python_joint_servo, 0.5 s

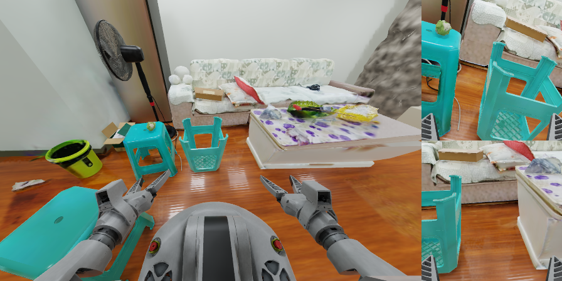R joints -125 4 10 -162 7 -19 7, 340 -268 535, 93 0 -38, -1 -100 -2, 119. L joints 122 -16 -12 -166 -19 28 -14, 345 257 551, 93 -3 -36, 9 -95 31, 119. Base. Camera 42 21 982, 79 -1 -62, -1 -100 0
right.servo_j([-2.181, 0.074, 0.183, -2.832, 0.125, -0.340, 0.129])
right.gripper.move(0.119)
left.servo_j([2.133, -0.286, -0.203, -2.890, -0.326, 0.494, -0.238])
left.gripper.move(0.119)
base.move(0.000, 0.000, 0.000)

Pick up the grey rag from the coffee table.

base.move(0.025, -0.003, 0.000)
